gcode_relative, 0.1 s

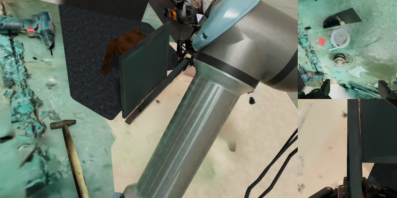R 640 -558 64, -11 13 -99, 76 65 0, 26. L 378 353 422, 49 -3 -87, 1 100 -3, 88. Camera 1 5 708, 54 -42 -73, -25 -91 34

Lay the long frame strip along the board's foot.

T1 G91 G1 X0.0 Y0.0 Z0.0 A0.0 B0.0 C0.0 S0.3
